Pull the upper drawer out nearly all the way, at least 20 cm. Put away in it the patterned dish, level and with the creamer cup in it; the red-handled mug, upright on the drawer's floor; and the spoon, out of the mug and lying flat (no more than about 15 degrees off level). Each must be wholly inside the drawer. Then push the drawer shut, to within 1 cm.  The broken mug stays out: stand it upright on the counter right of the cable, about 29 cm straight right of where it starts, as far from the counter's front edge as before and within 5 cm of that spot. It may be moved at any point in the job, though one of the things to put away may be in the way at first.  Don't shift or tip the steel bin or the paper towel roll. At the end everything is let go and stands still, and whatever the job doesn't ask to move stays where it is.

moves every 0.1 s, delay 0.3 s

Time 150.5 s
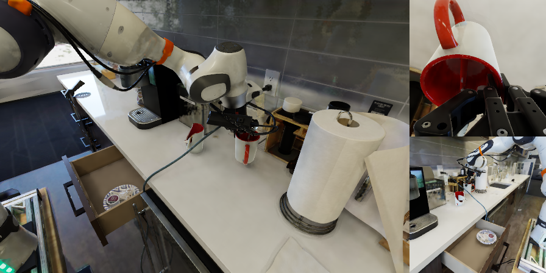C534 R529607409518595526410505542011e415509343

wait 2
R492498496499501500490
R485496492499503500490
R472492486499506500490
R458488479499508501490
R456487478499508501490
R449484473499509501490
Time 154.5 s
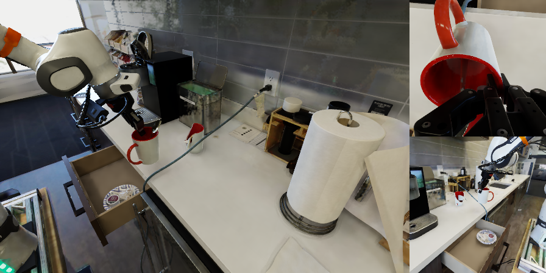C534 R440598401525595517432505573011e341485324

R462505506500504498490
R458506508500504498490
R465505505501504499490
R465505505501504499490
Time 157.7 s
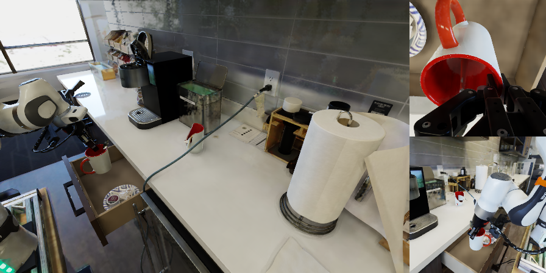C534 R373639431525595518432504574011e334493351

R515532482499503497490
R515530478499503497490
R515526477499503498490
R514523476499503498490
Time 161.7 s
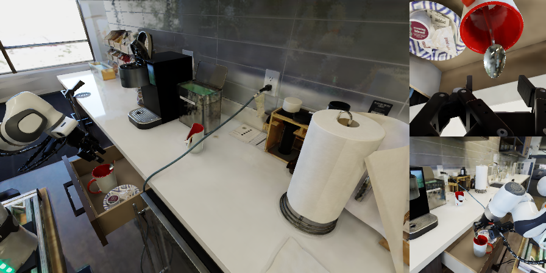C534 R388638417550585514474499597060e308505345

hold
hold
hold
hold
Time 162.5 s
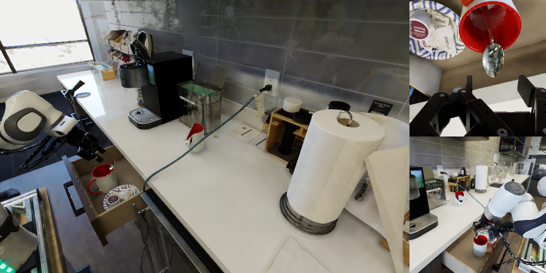C534 R388637417550585514474500596060e307506344

R505520503500498500500
R506525507501496501500
R507525509501497501500
R507523510501497502500
R505519510501498502500
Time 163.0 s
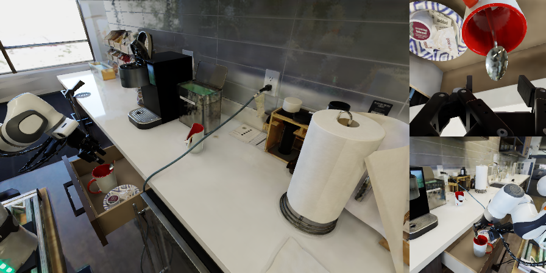C534 R389640416551585513473501596060e307507347

R502517511502498502500
R501516510502498502500
R501515510502498501500
R502514509502498501500
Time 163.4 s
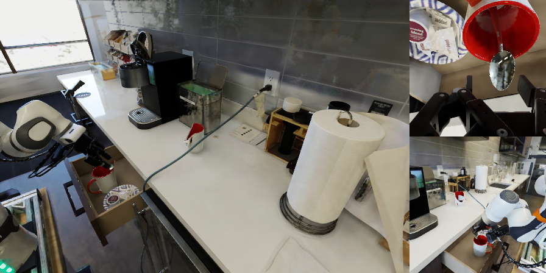C534 R393646417551585513472502596060e310509357

R502514510502498501500
R501510509502498500500
R499507508502498500500
R498504508502497500500
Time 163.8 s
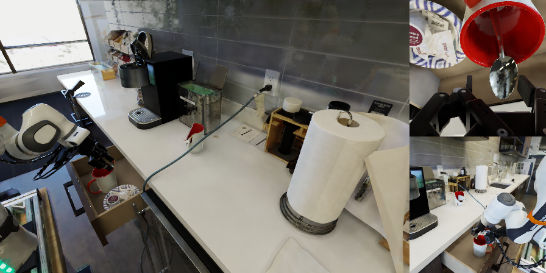C534 R394650418550586513473502596060e313510363

R496503508502497500500
R497503507502497500500
R497503507502498500500
R498503506
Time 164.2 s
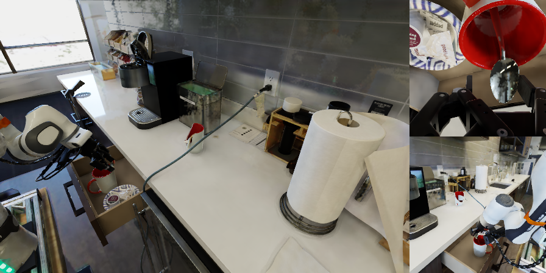C534 R395652418550586512473502596060e315511366

R499502504
R499501502502500500460
R499501501501501500460
R499501499501501500460
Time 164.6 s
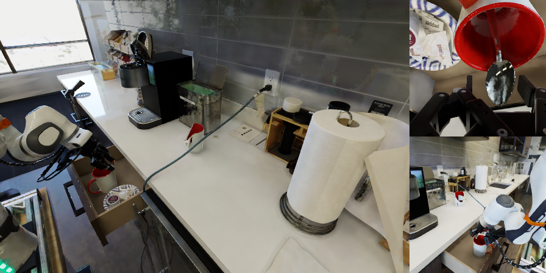C534 R394652419550586514470501595060e315511367

R500500499500500500460
R500495499500500500462
R501490500500500500467
R502478500500500500467
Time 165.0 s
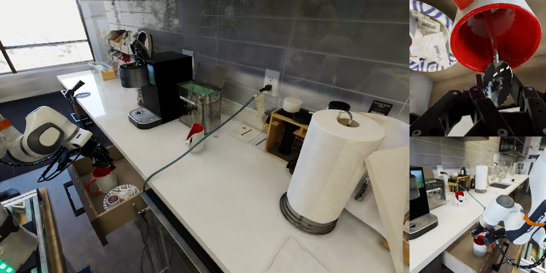C534 R394653420549586515470500596036e316511367

R502466500500500500467
R500452497
R496443494497499502490e482476433
R491440490497499503490e481478425
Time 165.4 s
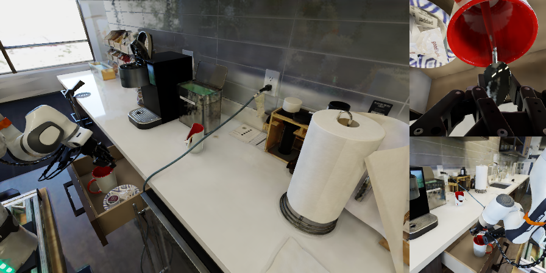C534 R395650421551585516471499596033e315511365

R488442488497499505490
R489451487497499504490
R494459486497499503490
R498475486497500502490
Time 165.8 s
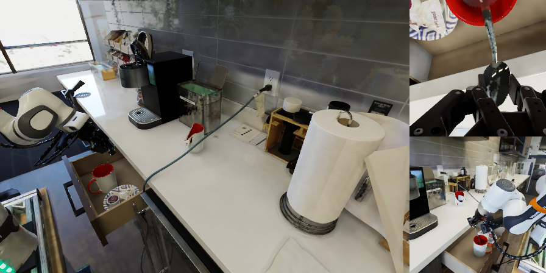C534 R397632424552584517471499596033e309506350

R500488486497500501490
R501498485496500501490
R501502485496500501490
R500503486496500502490
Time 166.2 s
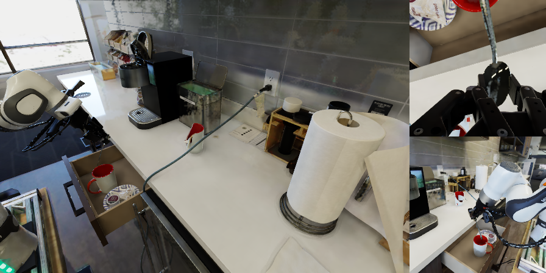C534 R395620424550584518471497596033e306504336

R498503487496500502490
R498502490497499502490
R498501494
R498501497
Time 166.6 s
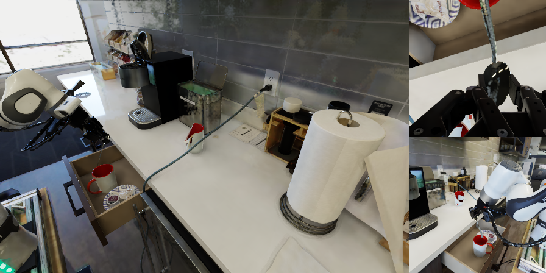C534 R395619422551584517471499596033e305504334

hold
hold
hold
hold
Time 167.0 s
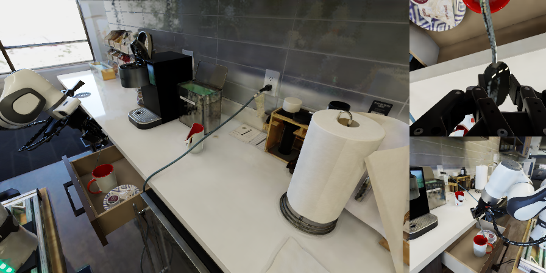C534 R395620420550585515470500595033e305504333

R497501503497493501490
R493503505493486501490
R490505507490480501490
R486507509488477502490
R484509510487475503490
R483509512487474504490
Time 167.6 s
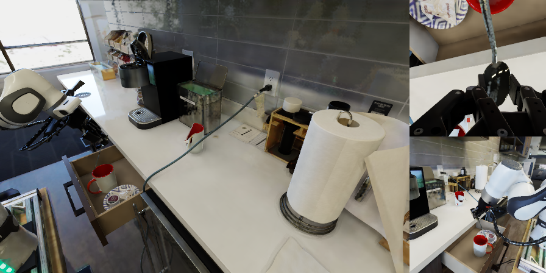C534 R395620420550586515463505593033e306504332

R483509514488474505490
R482509515488474505490
R482509515488474505490
R482509516488474505490
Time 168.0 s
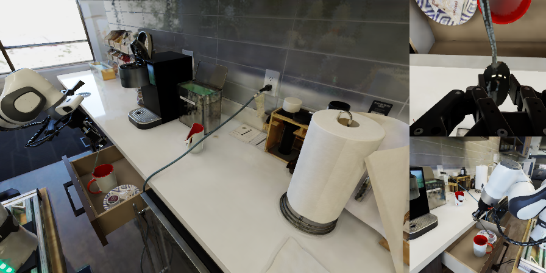C534 R392621421547587514443518580033e310501333

R482508516488474504490
R483508515488474504490e530485513
R484508515487475504490
R486507515487475504490
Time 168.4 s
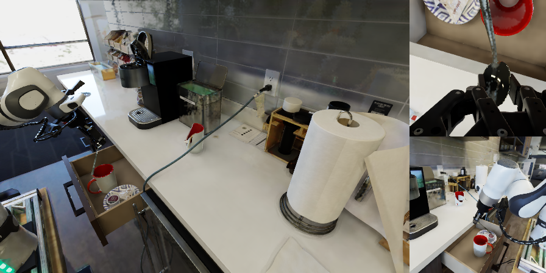C534 R388623423542590514424526560033e316496334

R486507516487475504490
R485507516487475504490
R485508516487475504490
R484508516487475504490
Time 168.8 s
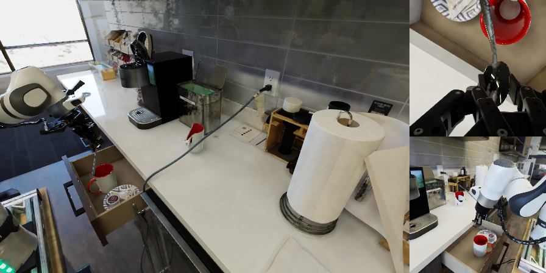C534 R384625425538592511412532535033e321494336

R483508516487475504490
R483507516487475504490
R483506517488475504490
R483505518488475504490
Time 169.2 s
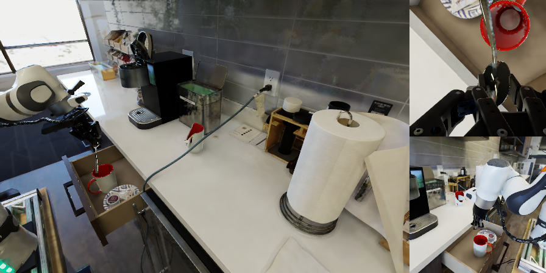C534 R381627426534594507406534507033e327492339

R484505518488475504490
R484504518488475504490
R484504518488475505490
R484502519489474505490
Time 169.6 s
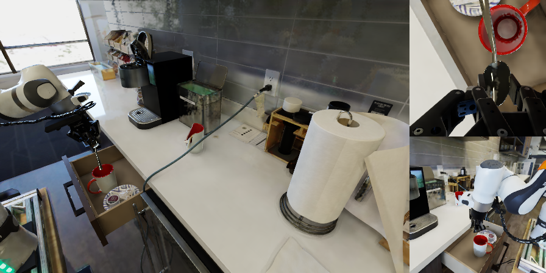C534 R378629428532595502408532479033e332490343

R484501519489474504490
R484500520489475504490
R484499520489475503490
R485499521490475503490
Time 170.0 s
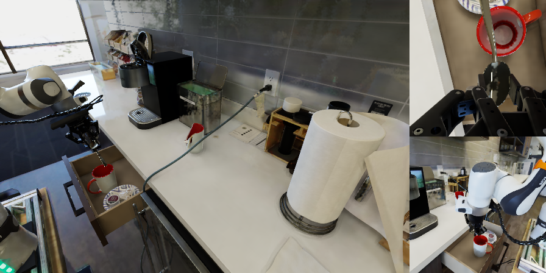C534 R374631430530595496416525452033e337490348

R486499521490475502490
R487499521490475502490
R488502521490475501490
R488505522490475501490
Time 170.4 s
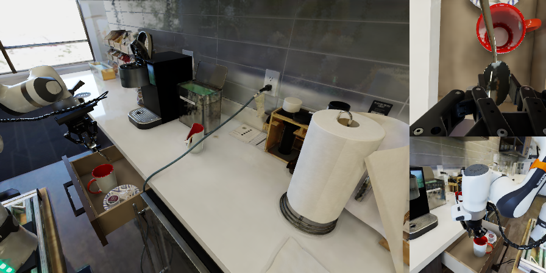C534 R370633432529595490431514429033e339491352

R491515521493481500490
R494524520495487500490
R497531519498493499490
R499534519501496499490
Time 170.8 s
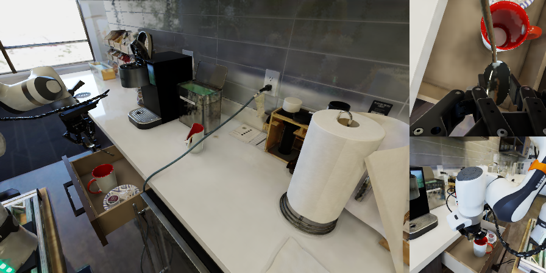C534 R367635433530594486451502413033e337493356

R501535521503497499490
R501536522504498499490
R502535521505499499490
R503534521505499500490
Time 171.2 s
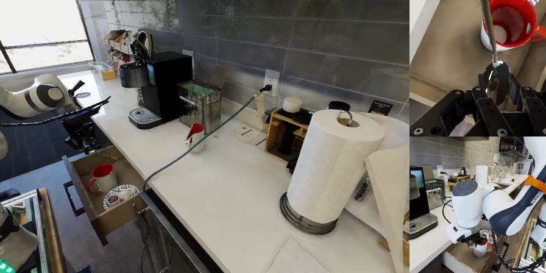C534 R366644433531593482458496409033e332499362

R504533520505499500490
R505532520505499501490
R505532520505500501490
R505533519505500501490e496526525
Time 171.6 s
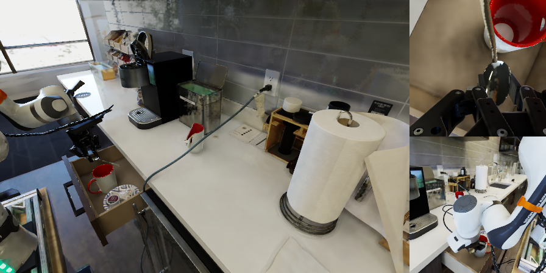C534 R367655432532593482459496409033e327506369

R505532520505500501490
R504532520505499501490
R503529520506499501490
R502525520506499502490
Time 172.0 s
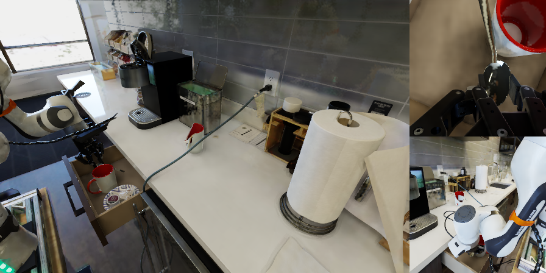C534 R370664431533593481458496409033e325512375

R501521519506500502490
R500518519506500502490
R499516520506500502490
R498515520506500502490
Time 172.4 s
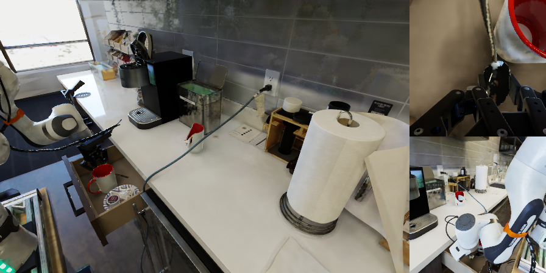C534 R373673430533592481459496409033e324519381

R496510521506500502490
R495506522506499502490
R493502523506499502490
R492500523506500503490
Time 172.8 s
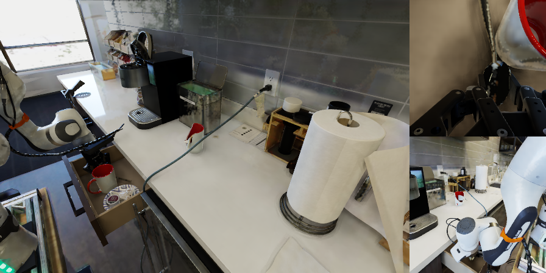C534 R375678429533592481458496409033e325522384

R492499522506500503490
R492499522506500503490e502501502
R494499518505500502514e501500501
R496499512503500501512
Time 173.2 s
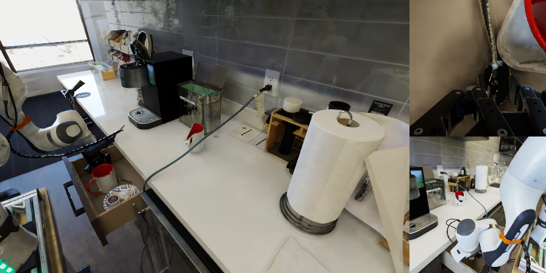C534 R376679430534592481459497409033e324524385

R497500506502500500512
R499500501501500500506
hold
R501500498
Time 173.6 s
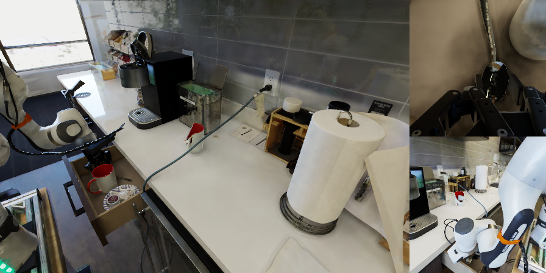C534 R374679435532594486459500409042e325524385

R501500498
R501500498
R500500498
R500500498
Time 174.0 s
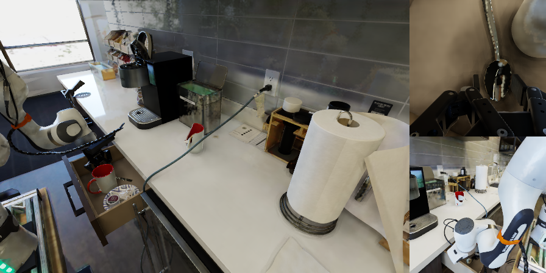C534 R374679435532594486459500409045e325523385

R500500498
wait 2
R499493499
R498485499
R496467499
R493450498
R489431496
R485419492
R483417489497501502500
R483420486497501503500
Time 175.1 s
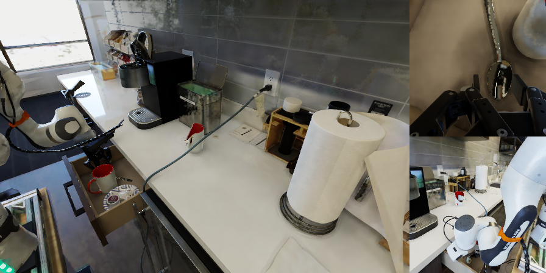C534 R374673437533594488460503409045e324520381

R487444484497502503500
R492466484497502502500e513473472
R498485484497502501500e507486485
R502493487497501499500
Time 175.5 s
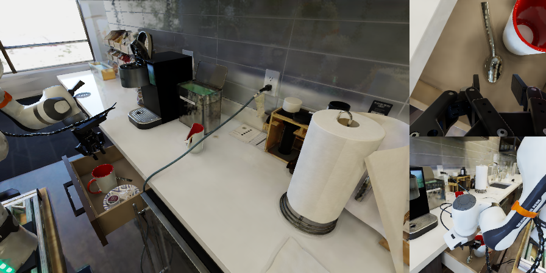C534 R370652438533594489460503408045e324507369

R503496489497500499500
R502495492
R502495495
R501495497
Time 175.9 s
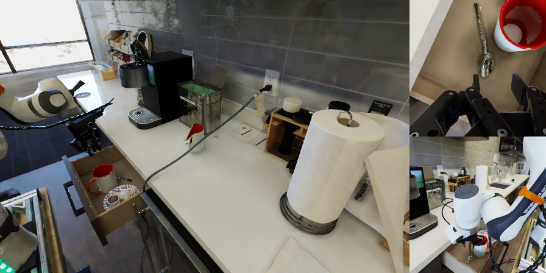C534 R369647436531594488459502409045e327502364

R499497498
R499498499
hold
hold
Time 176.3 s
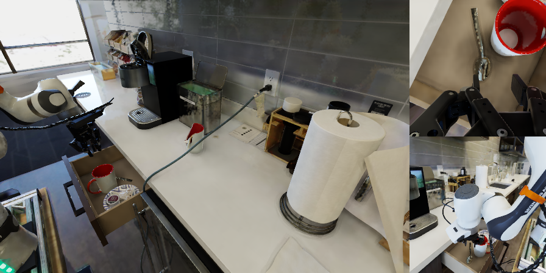C534 R370646434532594486459500409045e327501363

hold
hold
hold
hold
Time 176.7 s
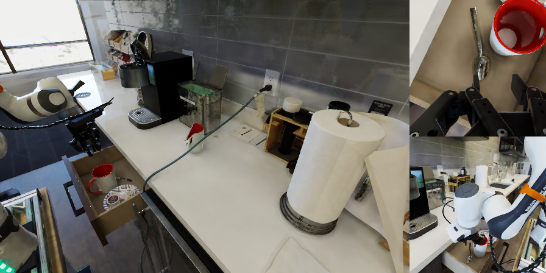C534 R369645434531594486459500409045e327501363

R497497496503508499500
R493493491505516498500
R490490486507522497500
R486489484508525498500
R485489482509526498500
R485490481509527498500
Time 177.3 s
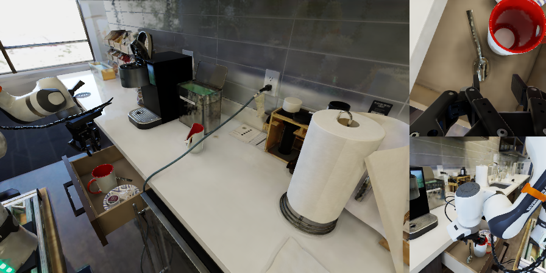C534 R369644433532594486451503413045e327500361

R486492481509527498500
R486494481509527499500
R487496481509527498493
R488497480509527498493
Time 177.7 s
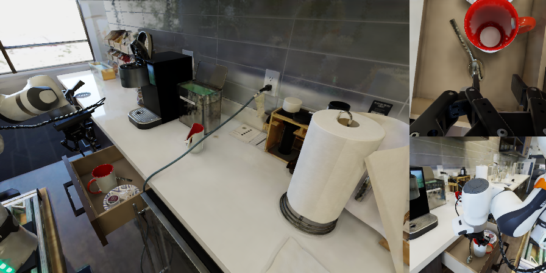C534 R366641428532594486431513429045e325498355

R488498480509527498491
R489499480510527498500
R490499480510528497493
R491499481510527496500
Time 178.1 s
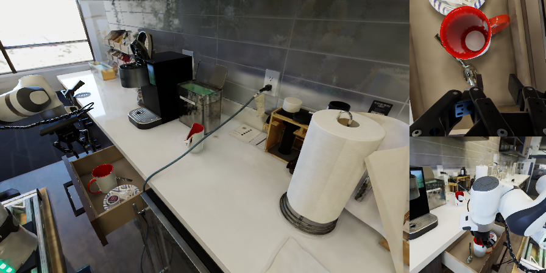C534 R362639422530594485415520451038e323496348

R493499482510527496491
R495499484510527495500
R497498484511527494492
R498497485511527493500
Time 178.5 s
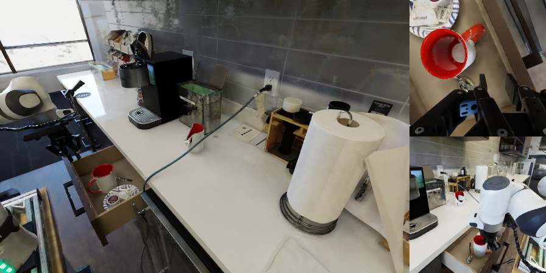C534 R357640415527595485405523478030e321495342

R498497485511526493493
R498496486511526492500
R499496486511526492491e467518463
R499495486511527492495
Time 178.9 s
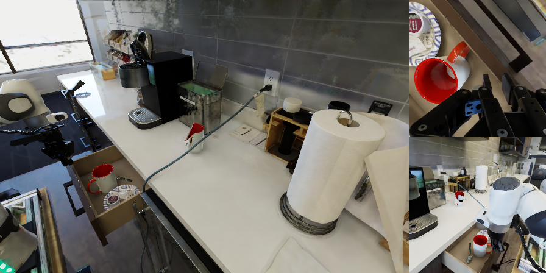C534 R354640408524596485404526507022e319495336

R500495486511527492492
R500494487511526492500
R500497487511526493493
R499499487511526493500
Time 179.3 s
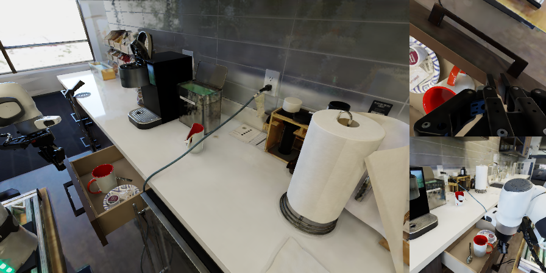C534 R350641401524596486410528535012e314497328

R500509488512526493492
R500518489512525493500
R503531495510518493500e468527504
R508539503508510493500e466530522
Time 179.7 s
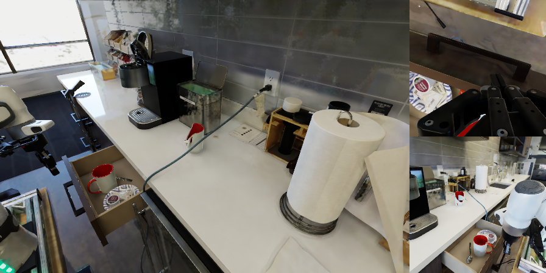C534 R348642395525596486425528560004e310500320

R512532509506505494500
R514534514505503495500
R512536519505501496500
R515533524505500497500
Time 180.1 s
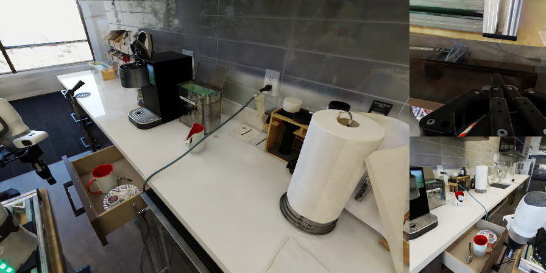C534 R346650390527596488438526573000e305504320

R520527527504499496500
R523518528503498496500
R523512527503498496500
R522509526503497496500
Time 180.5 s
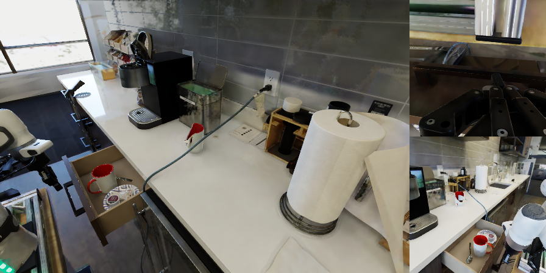C534 R348659391528595490441526576000e300509330

R521507524504497497500
R523507525504497496500
R525506526504498495500e483528515
R531506531505498493500e482531518
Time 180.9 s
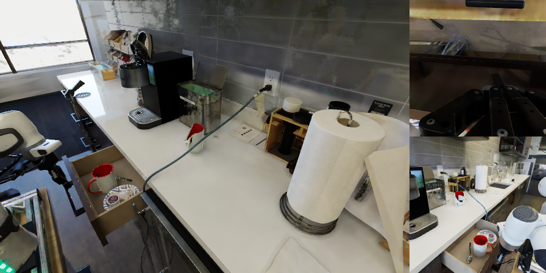C534 R353661396530595491442526577000e297513337

R538505537506497492500
R544505541507497490500
R548505544508497490500
R549504545508497489500
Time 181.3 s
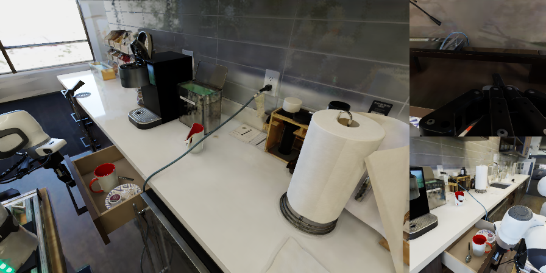C534 R357662400531595492442525578000e296515340

R548504545508497489500e486541532
R547504544507497490500
R546504543507497490500
R545504542507497490500
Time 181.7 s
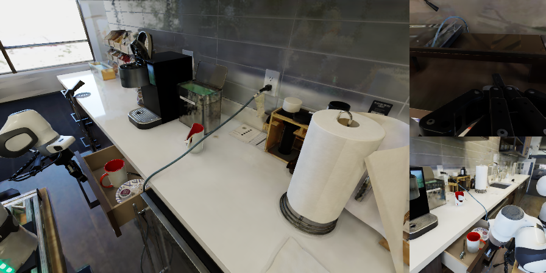C534 R366662408535593497443524579000e295520347

R544504541507497490500
R543504540507497490500
R543503540507497490500
R542503539506497490500
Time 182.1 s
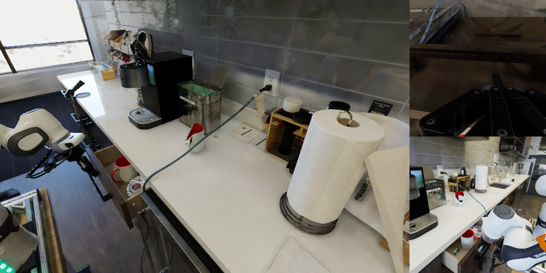C534 R375663416540592501445523580000e294526354

R542503539506497490500
R534503531505496491500
R532504529505496492500
R530504526504497492500
